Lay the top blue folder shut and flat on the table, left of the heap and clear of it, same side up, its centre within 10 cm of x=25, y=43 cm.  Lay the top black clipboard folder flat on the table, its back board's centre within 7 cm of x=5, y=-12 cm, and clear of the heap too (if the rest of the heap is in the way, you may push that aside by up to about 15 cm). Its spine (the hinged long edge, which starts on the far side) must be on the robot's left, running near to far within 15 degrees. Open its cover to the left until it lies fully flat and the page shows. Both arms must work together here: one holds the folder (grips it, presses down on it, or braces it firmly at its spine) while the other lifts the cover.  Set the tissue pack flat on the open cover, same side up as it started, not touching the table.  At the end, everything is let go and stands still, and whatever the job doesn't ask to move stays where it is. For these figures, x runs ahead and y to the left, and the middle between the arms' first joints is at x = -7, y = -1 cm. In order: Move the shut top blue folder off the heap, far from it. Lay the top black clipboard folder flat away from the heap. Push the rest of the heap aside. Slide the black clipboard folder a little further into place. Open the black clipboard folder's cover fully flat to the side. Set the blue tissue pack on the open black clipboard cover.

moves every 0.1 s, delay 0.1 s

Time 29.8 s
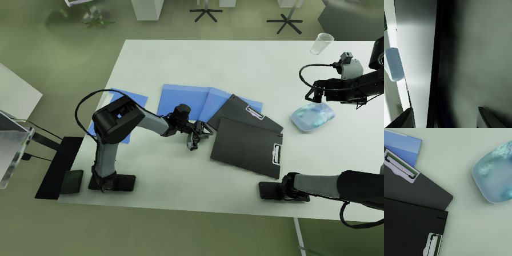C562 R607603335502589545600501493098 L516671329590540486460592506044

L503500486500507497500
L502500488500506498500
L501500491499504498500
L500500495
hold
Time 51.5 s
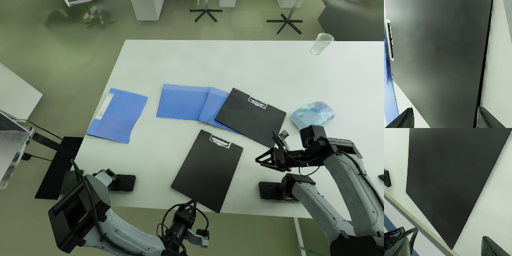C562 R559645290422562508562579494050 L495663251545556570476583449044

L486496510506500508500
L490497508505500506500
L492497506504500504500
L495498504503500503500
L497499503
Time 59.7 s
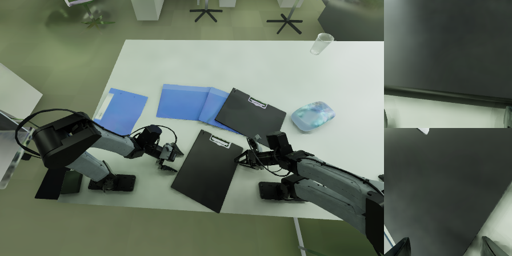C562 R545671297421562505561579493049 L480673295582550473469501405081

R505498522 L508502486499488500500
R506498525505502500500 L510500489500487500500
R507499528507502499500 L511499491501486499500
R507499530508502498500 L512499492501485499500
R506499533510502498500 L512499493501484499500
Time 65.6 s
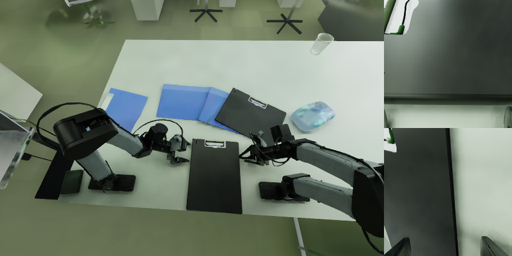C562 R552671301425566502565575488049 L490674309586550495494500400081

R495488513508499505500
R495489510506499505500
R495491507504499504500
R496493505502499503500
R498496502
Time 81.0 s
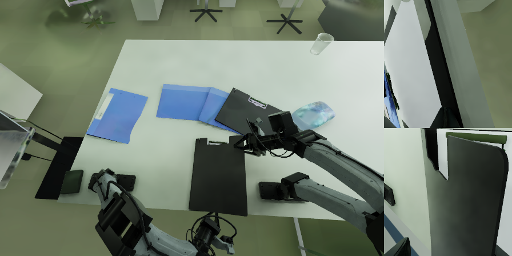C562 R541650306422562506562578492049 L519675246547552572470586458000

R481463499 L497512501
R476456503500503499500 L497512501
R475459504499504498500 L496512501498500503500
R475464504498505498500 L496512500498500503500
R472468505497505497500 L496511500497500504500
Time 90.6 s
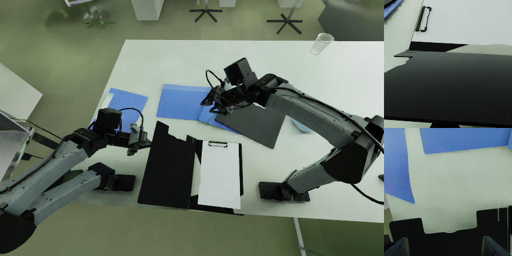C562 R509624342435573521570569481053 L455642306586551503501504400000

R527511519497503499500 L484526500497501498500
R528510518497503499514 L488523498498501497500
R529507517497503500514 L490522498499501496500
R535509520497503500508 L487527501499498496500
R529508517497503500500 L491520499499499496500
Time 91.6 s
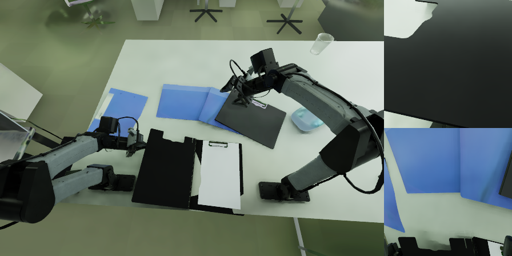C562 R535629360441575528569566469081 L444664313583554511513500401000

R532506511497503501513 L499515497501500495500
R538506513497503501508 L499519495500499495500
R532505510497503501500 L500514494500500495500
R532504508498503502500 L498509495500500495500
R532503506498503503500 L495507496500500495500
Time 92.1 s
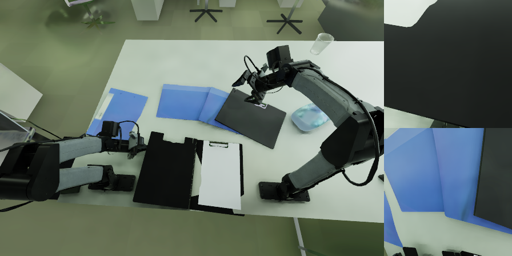C562 R549630366444576532567565464094 L443671314583554514515502401000

R538503507497504503500 L493508494499499495500
R532504505497503502500 L496505491499500495500
R532503503497503502500 L496499490499501494500
R533502501497503503500 L493495489498501494500
R539501502498504504500 L490494489497500494500
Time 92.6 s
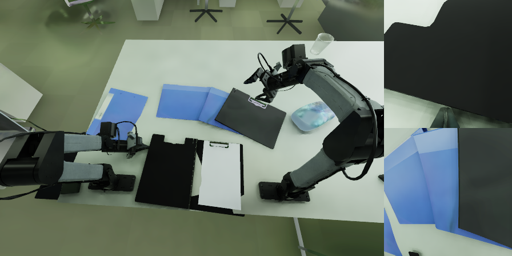C562 R561631369445576534565565460094 L438674316582554518519505402000

R533502502498504504500 L494493489496501494500
R533502500498504504500 L498487487496501494525
R533502499498503504500 L500481485495501494525
R538501499498504504500 L499474486495499494517
R532501499498503504500 L501477487495499494500
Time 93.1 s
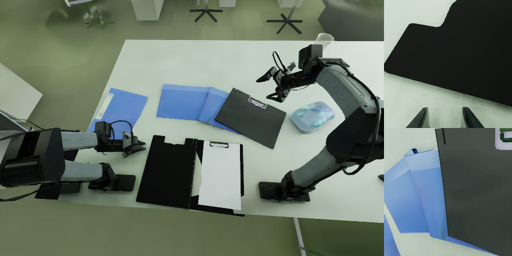C562 R577631371447575539561566455094 L434670317582554521520508402024

R532501496498503504500 L503475485493499493531
R532501494498503505500 L503472484492499493531
R538501493499505505500 L502466486493498493516
R530501494499504505500 L503472487493498493500
R530501492499504505500 L505470485492498493536
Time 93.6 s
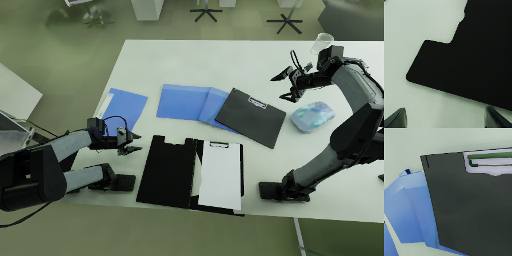C562 R594631371450575544556566451094 L433661318581554524522510403054

R531501491499504506500 L504467484491498493536
R537500490499505506500 L503460487492497493519
R530501491499504506500 L503468487492497493500
R530501489500504505500 L505482484491498492500
R529501487500504506500 L506492484490499492500
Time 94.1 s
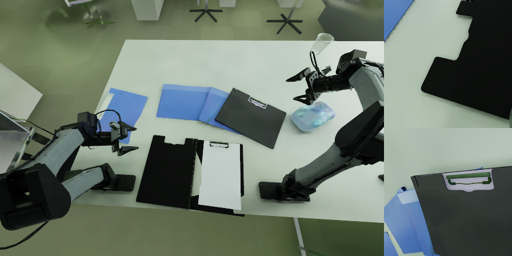C562 R608631369453574548552567447094 L432651317581553525524509403089

R535501485501505507500 L506494487492499493500
R529501488500504506500 L506494489494500493500
R528502486501504506500 L506494490495500494500
R527503484501504506500 L506494491495500494500
R532503481502506507500 L505495492496500494500
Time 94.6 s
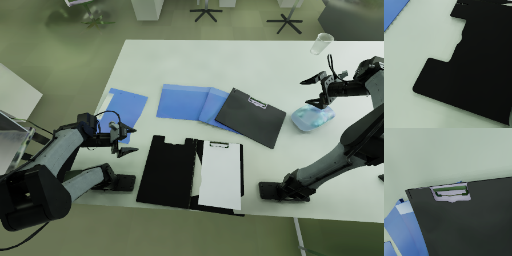C562 R621631365455572553547569445094 L432650315582552523525505403089

R526504484501505507500 L503496494497500496500
R525507483501505507500 L502497496498500497500
R524508481502505507500 L501499498
R528509478503506507500
R522509481502505507500
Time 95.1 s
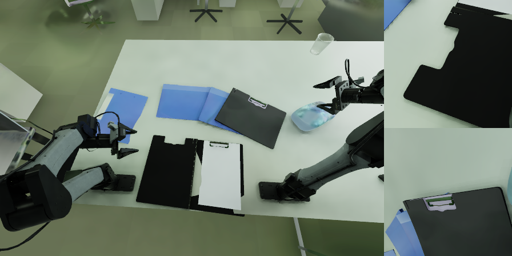C562 R635632359460570559541571443094 L433649314584549522525501403089

R521514479502505508500
R521516478502505508500
R525518474503506508500
R520514479503505507500
R519518480503505507500
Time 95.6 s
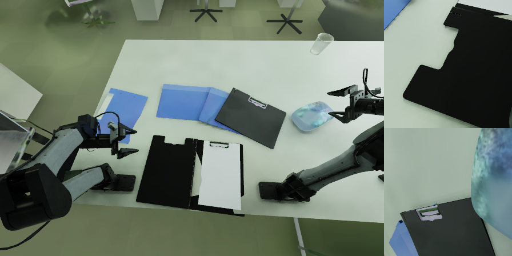C562 R648636351465568564534573441094 L433649314584549522525500403089

R519521481504505507500
R516521483504504507500
R516526484504505507500
R512527488504504506500
R508527491504503506500
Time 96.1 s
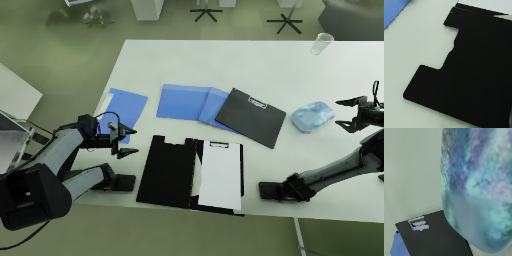C562 R657643345468566568529575440094 L433649314584549522525500403089

R504525495504502506500
R501522497504501505500
R497518499504501505500
R496515499503501505500
R495514499503501505500
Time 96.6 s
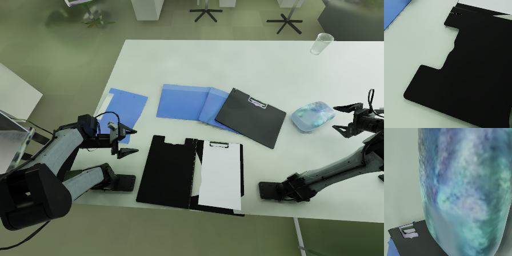C562 R659651344469565569529576441094 L433649314584549522525501403089

R495514498502501506500
R494515498502501507500
R494515498502501507500
R493512497502501507500
R493509497502501507500
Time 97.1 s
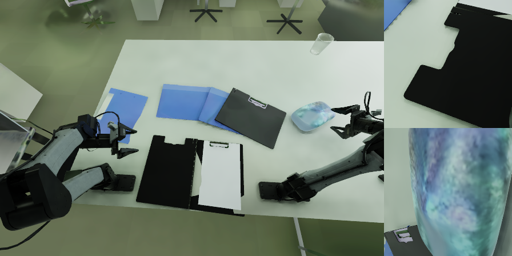C562 R659654345469565569530576442094 L433649314584549522525501403089

R493506497502501507500
R493505497502501507500
R492505497501501507500
R492506496501501507500
R493505496501501507500
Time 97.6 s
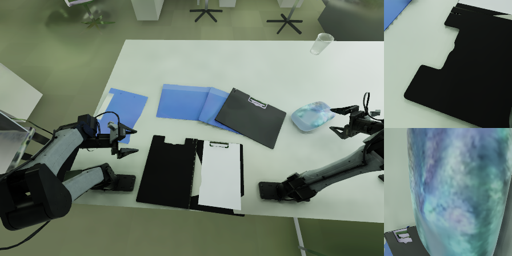C562 R659655345468564570529577443094 L433649314584549522525501403089

R496503497501502505500
R498500498500501503500
hold
R500498500
hold
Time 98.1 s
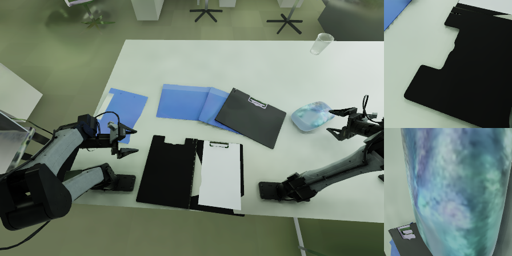C562 R658656344466562571525578443094 L433649314584549522525501403089

R501498501
R501498501
R501498501
R501498501
R501498501
R501498501
R501499500
hold
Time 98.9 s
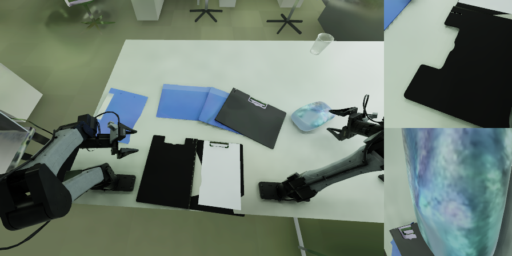C562 R658656344466562571524578443094 L433649314584550522525501403089

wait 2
R497506506
R494512513
R492518517
R487525521
R487527519
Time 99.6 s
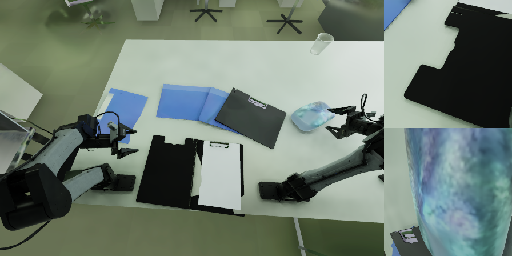C562 R656658348466562571525579443094 L433649314584550522525501403089

R491528516
R495525511
R497523508
R497521507
R496521506
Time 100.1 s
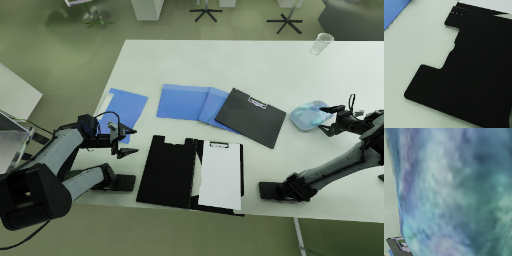C562 R654664352466561571523579443094 L433649314584550522525501403089

R496521503499500499495
R496521500499500500495
R497520498499500500492
R497518497499500500492
R498517496499500500492
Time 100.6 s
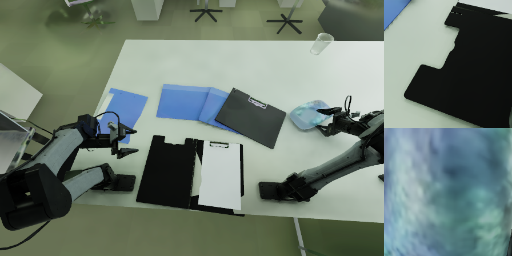C562 R654667353467561572524579443084 L433649314584550522525501403089

R498517495498500500492
R498517495498500500492
R497516495498500500492
R497516495498499500492
R496515496498499500492
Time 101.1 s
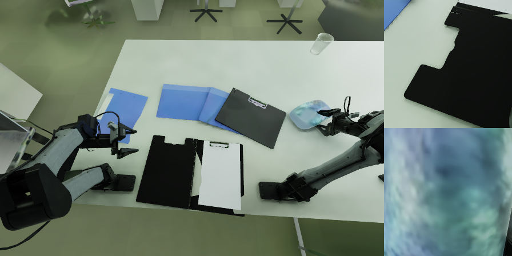C562 R654668353467561572524579444076 L433649314584550522525501403089

R496514496498499500492
R496514496498499500492
R497514496498500500495
R497513496498500500495
R498504495497500499506
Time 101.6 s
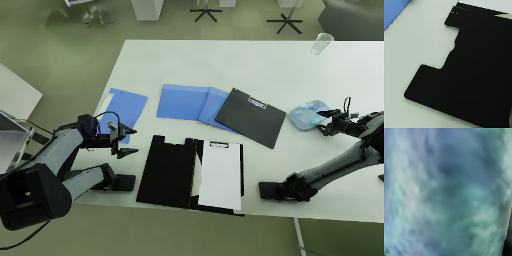C562 R654668353466559573523581446074 L433649314584550522525501403089

R498494496496500499500
R498480496496500499500
R498465496496500499500
R499446497496500499500
R499428499
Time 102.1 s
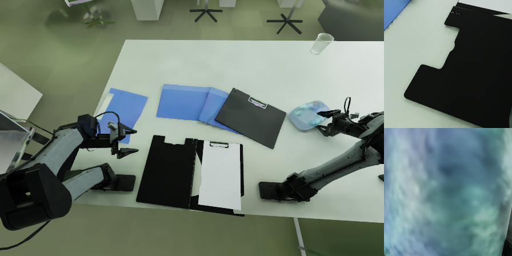C562 R653667351465563570522578441074 L433649314584550522525501403089

R500432502
R499444504505500497500
R496461503505499498500
R496470503504499499500
R498471504505499498500
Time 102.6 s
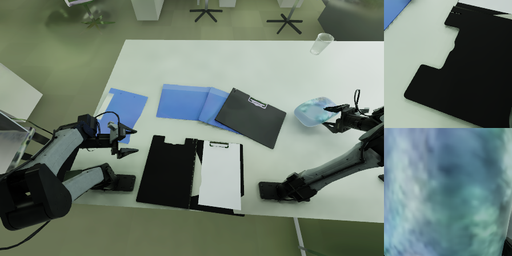C562 R654657351465565568521576438074 L433649314584550522525501403089

R499470505505499497500
R501471506506499496500
R501474507506499496500
R500484505505499498500
R498495503
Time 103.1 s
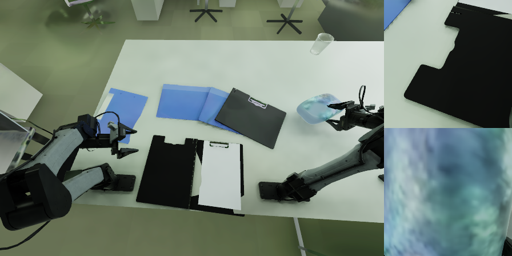C562 R654650352468564570525577441074 L433649314584550522525501403089

R497502502
R498503502
R499503501
R500504501
R500504500
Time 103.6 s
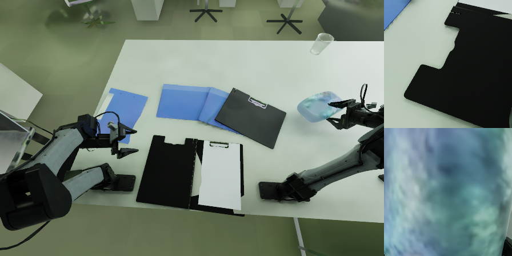C562 R654649352467562571525578443074 L433649314584550522525501403089

R501504500
R501504500
R501504500
R501504500
R500504500
R501503500
R501502500
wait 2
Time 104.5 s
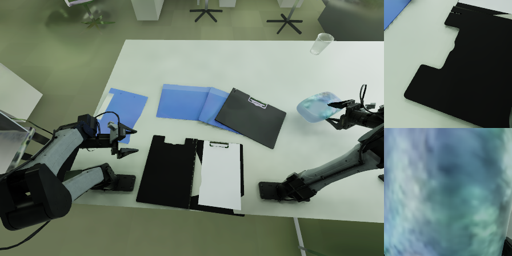C562 R654650352466562571524578442074 L433649314584550522525501403089

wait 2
R487499507500499499500
R474498513500498499500
R461497518499497500500
R466493514
R470487514501499497500
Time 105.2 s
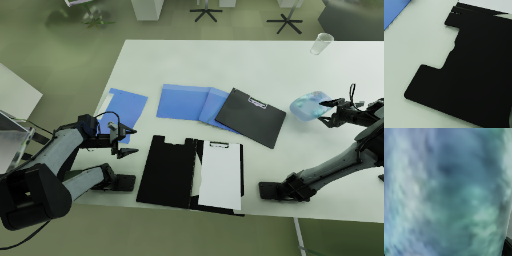C562 R643652358460562568525578443074 L433649314584550522525501403089

R473486514501500496500
R467489515500499497500
R472491513500500497500
R472492513500500497500
R473491512500501496500
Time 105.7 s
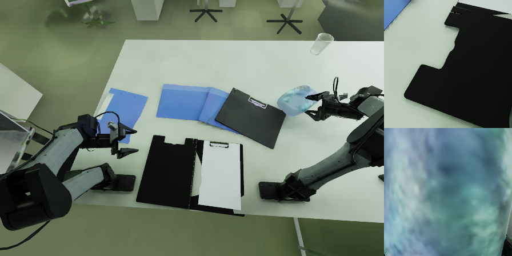C562 R630650364456561566528579446074 L433649314584550522525501403089

R468490515500500496500
R474490512500501496500
R474490510501501496500
R473491509501502495500
R467491510501501495500
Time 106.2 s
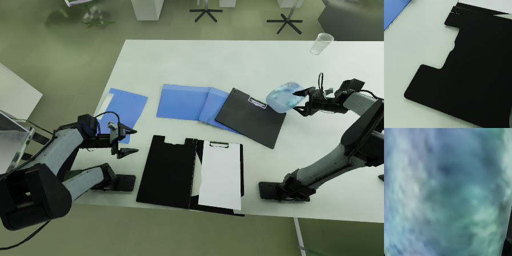C562 R616650369453562563530579446074 L433649314584550522525501403089

R474490509501501495500
R475489508502501496500
R475491506502502496500
R468491505502502496500
R473490505502502496500
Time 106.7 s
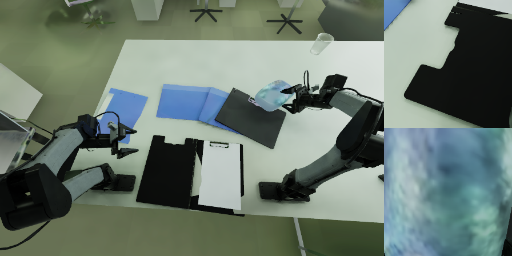C562 R601649372449563559534578447074 L433649314584550522525501403089

R474489505503502496500
R475489505503502495500
R468490504503502495500
R473490504504502496500
R473489503504502496500
